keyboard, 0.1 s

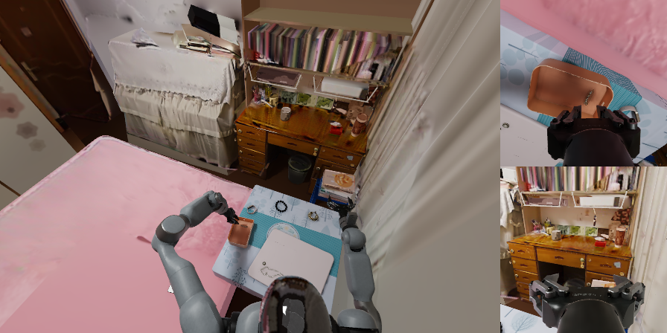R 476 1051 688, 11 24 96, 99 0 -11, 102. L -118 1247 636, 41 91 4, -9 0 100, 30. Camera 1332, -2 75 66, 100 3 0

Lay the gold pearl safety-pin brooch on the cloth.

L> d9 f19 s1
